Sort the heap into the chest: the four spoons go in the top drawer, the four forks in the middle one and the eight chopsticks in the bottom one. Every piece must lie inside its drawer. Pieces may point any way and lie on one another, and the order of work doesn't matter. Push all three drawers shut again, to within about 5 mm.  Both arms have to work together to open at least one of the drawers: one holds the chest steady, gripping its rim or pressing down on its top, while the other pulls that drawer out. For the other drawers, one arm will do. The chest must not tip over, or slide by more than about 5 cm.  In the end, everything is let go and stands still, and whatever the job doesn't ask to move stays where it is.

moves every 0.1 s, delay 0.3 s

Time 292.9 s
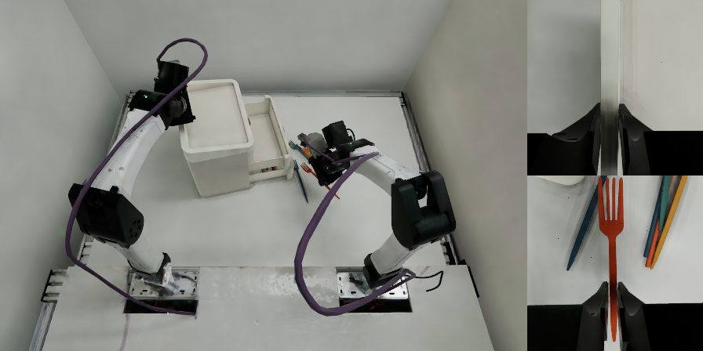C560 R551723371473591530577502564006 L443676398482570569597501524016

R501492503 L500506501
R501492503 L500506501
R501492503 L501506501
R501492503 L501506500
R501492503 L501506500
R500492503 L500506501
R499494503 L500507501
R499496502 L500506501
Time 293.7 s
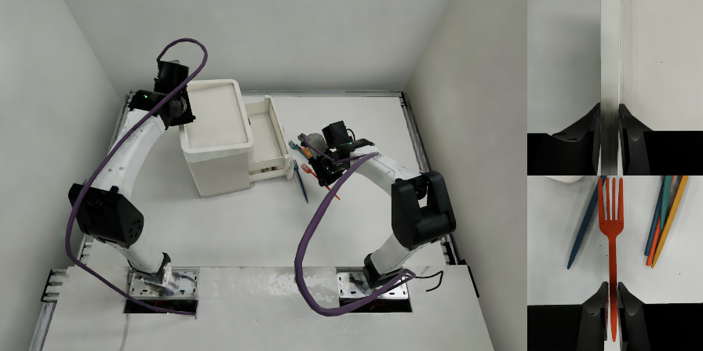C560 R551723370473592530577502564006 L443676398482570569597501524016

R500497502 L501506500
R500497502 L501506500
R500497502 L501506500
R500497502 L500506501
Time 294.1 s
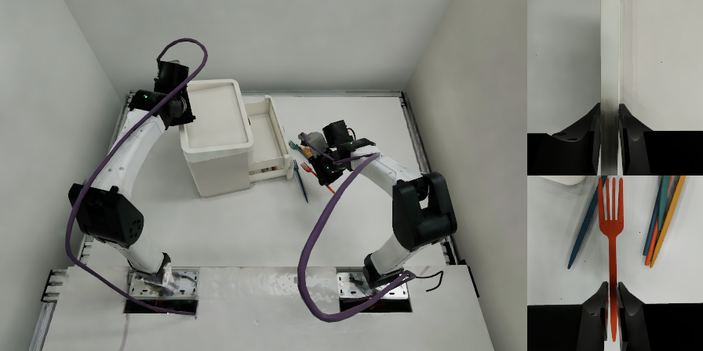C560 R551722371473591531577501564006 L443676398482570569597501524016

R500497502 L500506501
R500497502 L500506501
R500498501 L501506500
R500498501 L501506500
R490485518500506505495 L501506500
R481473535499511510495 L500506501
R472463551499515514495 L500506501
R470468553495518516495 L500506501
R472477545491520517495 L501506500
R472480541488520517495 L501506500
R471478542488521518495 L501506501
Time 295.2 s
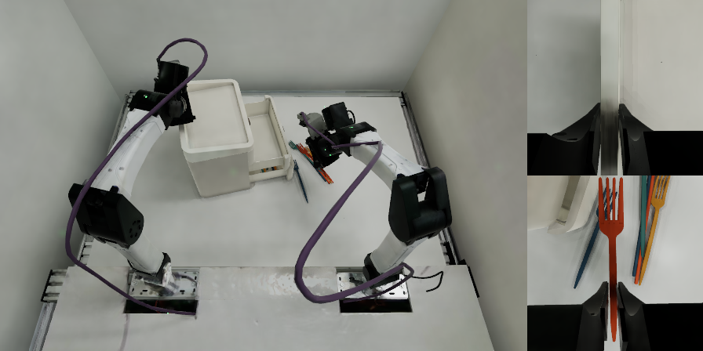C560 R546712381468587537580503561006 L443676398482570569597501524016

R470475545489521518495 L500507501
R471480539489519517495 L500506501
R472487531489517515495 L500506501
R473494524488515513495 L501506500
